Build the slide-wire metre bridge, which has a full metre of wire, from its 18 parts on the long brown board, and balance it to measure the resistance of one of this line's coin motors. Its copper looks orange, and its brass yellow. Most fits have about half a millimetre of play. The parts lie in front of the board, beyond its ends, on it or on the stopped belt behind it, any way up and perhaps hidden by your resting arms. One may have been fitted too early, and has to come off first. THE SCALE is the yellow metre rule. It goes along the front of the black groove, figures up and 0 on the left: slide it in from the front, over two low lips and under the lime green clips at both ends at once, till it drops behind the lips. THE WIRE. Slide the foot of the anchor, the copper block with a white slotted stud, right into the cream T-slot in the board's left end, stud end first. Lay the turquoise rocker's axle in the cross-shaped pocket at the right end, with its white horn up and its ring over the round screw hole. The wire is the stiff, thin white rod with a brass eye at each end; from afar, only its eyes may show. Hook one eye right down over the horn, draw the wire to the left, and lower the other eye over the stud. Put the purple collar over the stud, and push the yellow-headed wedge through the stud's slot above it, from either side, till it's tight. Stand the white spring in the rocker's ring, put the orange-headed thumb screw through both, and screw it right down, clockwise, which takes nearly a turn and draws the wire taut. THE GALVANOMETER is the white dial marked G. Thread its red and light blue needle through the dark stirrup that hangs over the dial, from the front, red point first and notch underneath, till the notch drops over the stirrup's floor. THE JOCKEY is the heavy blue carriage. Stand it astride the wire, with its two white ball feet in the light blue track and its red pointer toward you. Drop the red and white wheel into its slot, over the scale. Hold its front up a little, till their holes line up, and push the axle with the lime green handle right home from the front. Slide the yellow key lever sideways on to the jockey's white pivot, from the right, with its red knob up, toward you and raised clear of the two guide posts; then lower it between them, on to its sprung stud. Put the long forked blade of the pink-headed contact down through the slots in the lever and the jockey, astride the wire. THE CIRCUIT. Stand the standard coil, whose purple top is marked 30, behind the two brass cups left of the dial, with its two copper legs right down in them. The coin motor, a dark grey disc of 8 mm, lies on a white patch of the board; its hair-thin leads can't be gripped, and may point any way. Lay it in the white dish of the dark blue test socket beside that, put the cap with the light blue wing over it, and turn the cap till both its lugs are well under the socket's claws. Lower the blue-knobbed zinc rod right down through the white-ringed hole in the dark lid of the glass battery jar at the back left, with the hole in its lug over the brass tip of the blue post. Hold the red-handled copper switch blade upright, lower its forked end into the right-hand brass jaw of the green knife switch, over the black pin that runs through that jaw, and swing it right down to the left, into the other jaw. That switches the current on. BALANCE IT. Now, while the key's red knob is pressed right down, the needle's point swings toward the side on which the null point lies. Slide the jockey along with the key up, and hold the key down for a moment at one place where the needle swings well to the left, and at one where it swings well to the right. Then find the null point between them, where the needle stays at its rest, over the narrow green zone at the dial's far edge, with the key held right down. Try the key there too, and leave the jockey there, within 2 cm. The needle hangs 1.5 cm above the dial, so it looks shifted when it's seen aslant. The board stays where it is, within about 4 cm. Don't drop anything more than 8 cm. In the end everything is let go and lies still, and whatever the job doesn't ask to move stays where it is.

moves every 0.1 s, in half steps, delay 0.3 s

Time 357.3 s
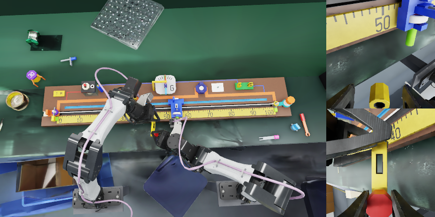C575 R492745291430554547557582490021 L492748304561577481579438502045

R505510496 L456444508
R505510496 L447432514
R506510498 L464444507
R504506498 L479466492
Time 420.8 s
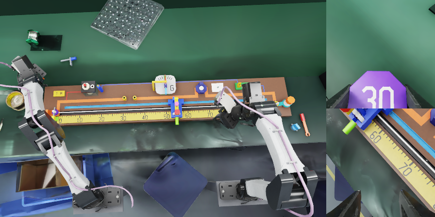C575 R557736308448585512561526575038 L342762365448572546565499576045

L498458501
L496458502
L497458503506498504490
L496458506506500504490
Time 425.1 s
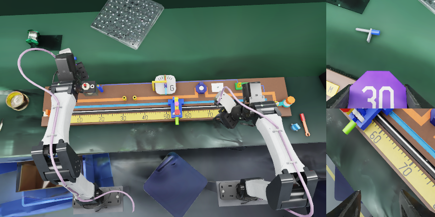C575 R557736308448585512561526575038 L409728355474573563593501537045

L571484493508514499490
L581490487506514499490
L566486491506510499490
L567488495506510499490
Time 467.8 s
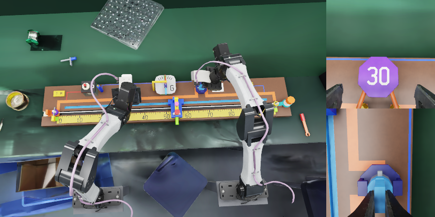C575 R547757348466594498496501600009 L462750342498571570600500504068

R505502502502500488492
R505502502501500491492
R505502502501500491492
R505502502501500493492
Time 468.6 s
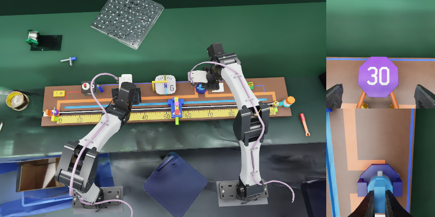C575 R547757348474597498497501600009 L462750342498571570600500504068

R503502501
R503502501
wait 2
R503502501
R503504501
R503504501501516497492
R503504501500534500492
R503504501500546500492
R503504503500554500492
R502504504499558498492
R501504502499560498492
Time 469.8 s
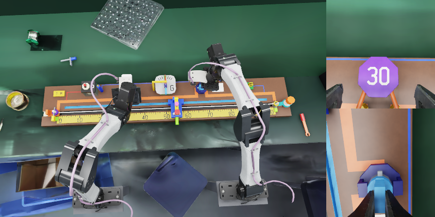C575 R547757348475597501505501600009 L462750342498571570600500504068

R501504502500560500492
R501504502500560500492
R502504504500560500492
R503504503500562500492
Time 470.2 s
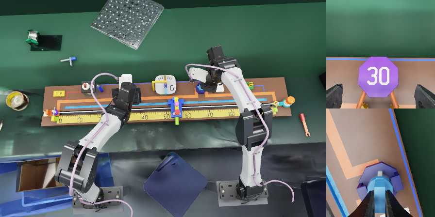C575 R547757348476597507531501595009 L462750342498571570600500504068

R503504501500562500492
R503506501499562503492
R503504501499562503492
R504506500499562503492
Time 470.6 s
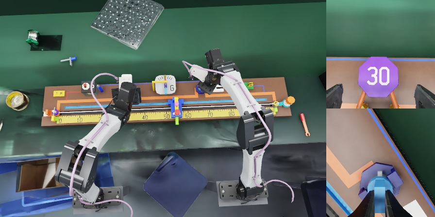C575 R547757348479597513556500583009 L462750342498571570600500504068

R504506498498562501492
R504506498498562501492
R502504499499566503492
R502504499499568503492
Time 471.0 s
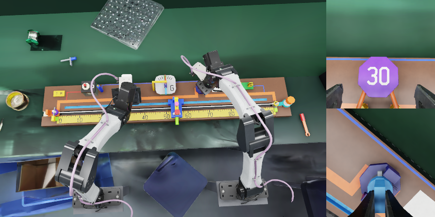C575 R547757348484597519576500565009 L462750342498571570600500504068

R502504499501566502492
R504504498501566502492
R504504498501566502492
R504504498501566502492
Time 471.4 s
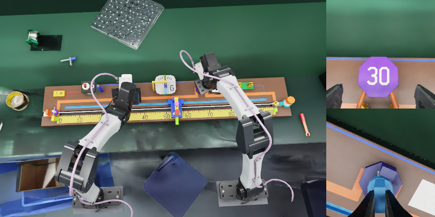C575 R547757348490597522591500541009 L462750342498571570600500504068

R504504498499548503492
R504504498499530503492
R502504499499516503492
R500504500499508503492
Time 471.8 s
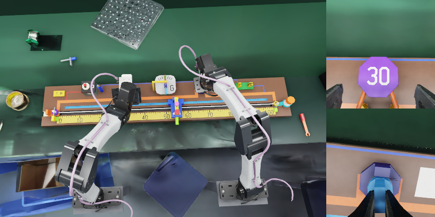C575 R547757348497597525599499513009 L462750342498571570600500504068

hold
hold
hold
hold
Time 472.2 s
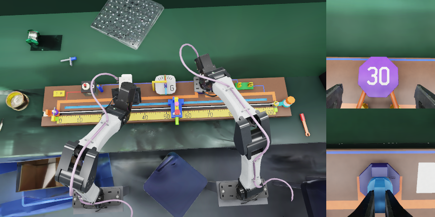C575 R548757348499597525600500504009 L462750342498571570600500504068

hold
hold
hold
hold
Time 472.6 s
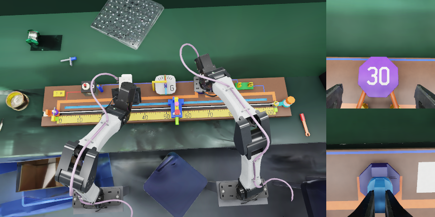C575 R548757348499597525600500503009 L462750342498571570600500504068

hold
R500500500500500500524
R500498500500500500524
R500496500500500500518
R499482503
R500462500505500502500
R500452496507500501500
R498426494507500501500
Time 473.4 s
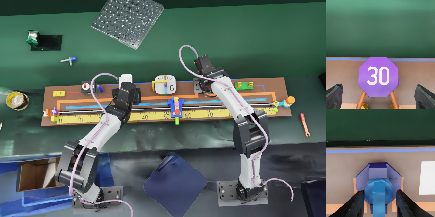C575 R548760347500597523600499503032 L462750342498571570600500504068

R498402494508500503500
R498402496510500502500
R496412502512500503500
R495424504513500505500
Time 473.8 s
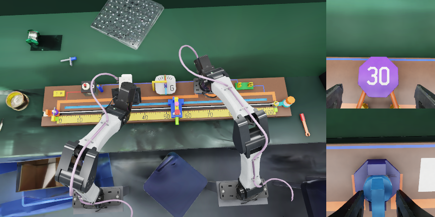C575 R548761346501598521600499503032 L462750342498571570600500504068

R492430508514500507500
R491430510516500506500
R490432513516500506500
R490436513516500506500
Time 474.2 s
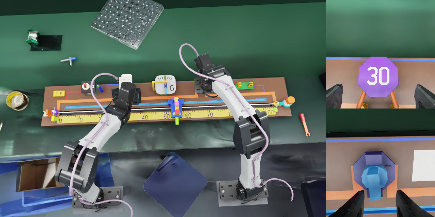C575 R549757345502598518600497503032 L462750342498571570600500504068

R491450510513500505500
R494476502506500504500
hold
R499510498
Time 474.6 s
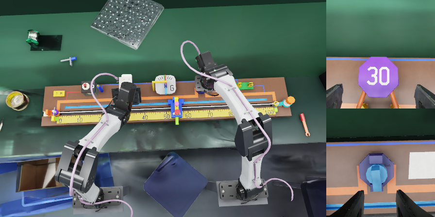C575 R549750346500597524600499502032 L462750342498571570600500504068

R499512498
R499510498
R499510498
R499510498
R499510498
R499510498
R499510498
R499510498
R499510498 L485470500500500500460
R499510498 L470440502497498499460
R501508497 L440416517497496497466
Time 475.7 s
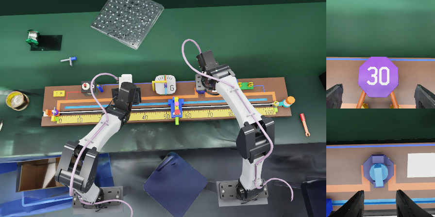C575 R548747346499597526600500502032 L462750342498571570600500504068

R502506499 L414394537498496496487
L405410543498498496493
L415444535495500498500
L428474525490504498500
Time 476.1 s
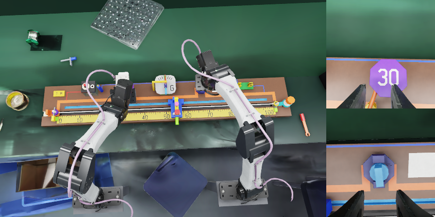C575 R548748346499597525600500502032 L457745344496573569600499506020

L459492511490508498500
L458502518492508497500
L449508522492506497500
L434506533492504497500
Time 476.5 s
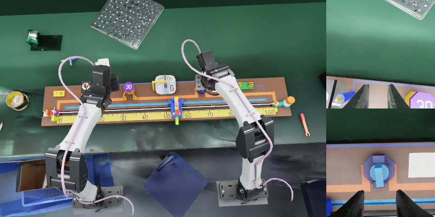C575 R548748346499597525600500502032 L441733351493571570599498512017

L446500527495504498500
L448498527497504497500
L448502527496506495500
L437504536496504495500
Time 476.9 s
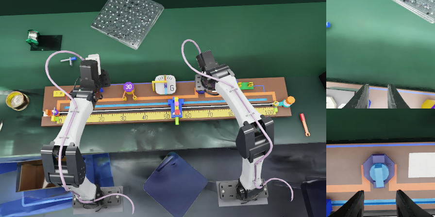C575 R548748346499597525600500502032 L431734355493573568599497513017

L448506527496504495500
L446508526496504495500
L446510527496506495500
L435510537498504494500
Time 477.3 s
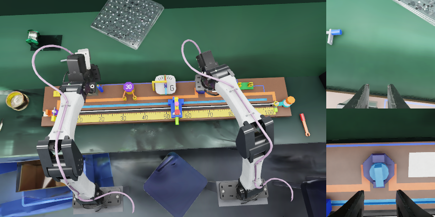C575 R548748346499597525600500502032 L421733360494574567599496514017

L448510527498504496500
L447518523497504497500
L448524527498506494500
L438528538499504494500
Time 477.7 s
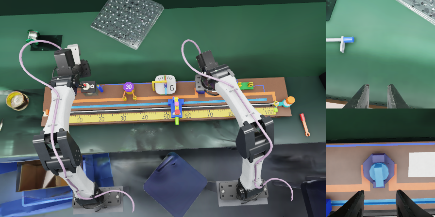C575 R548748346499597525600500502032 L413734364494574567599495515017

L453526527498504494500
L453540522498504494500
L458548525498506496500
L453558531500504496500
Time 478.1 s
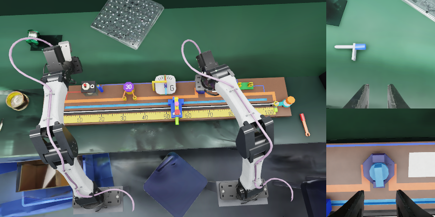C575 R548748346499597525600500502032 L401737370494574567598494516017

L465546526501504497500
L466550521
L473542523506504498500
L475542528508506499500
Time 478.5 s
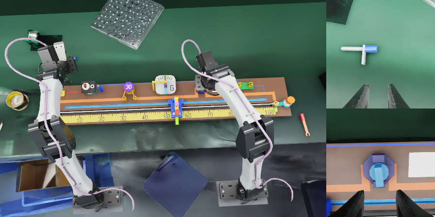C575 R548748346499597525600500502032 L394745373494576564598493517017

L476544526507504497500
L481532521508504499500
L485522522508504499500
L491514524508504499500
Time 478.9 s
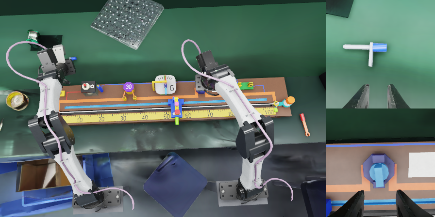C575 R548748346499597525600500502032 L389754374494577564598492518017

L492514523508504499500
L493518518506504499500
L492518517506504498500
L491518515504504498500
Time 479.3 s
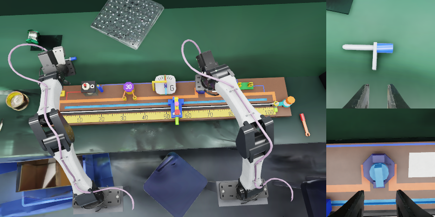C575 R548748346499597525600500502032 L388758376495576564598492518017

L491518515504504498500
L491514515504504498500
L492508512506504498500
L494504511506504499500
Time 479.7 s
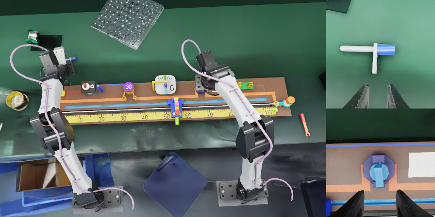C575 R548748346499597525600500502032 L387761377495576565598492518017

L495502509506504499500
L497502508
L496506506
L497506503
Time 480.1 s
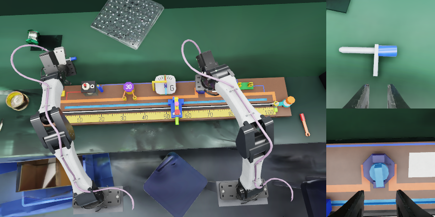C575 R548748346499597525600500502032 L387762378495576565598492518017

L496508502
L498508501
L500506500
L503504501
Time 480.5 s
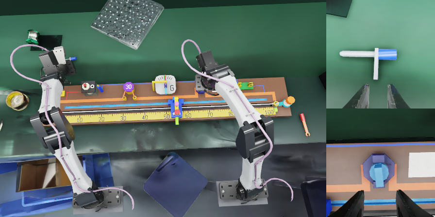C575 R548748346499597525600500502032 L386762378495575567598492516017

hold
hold
hold
hold
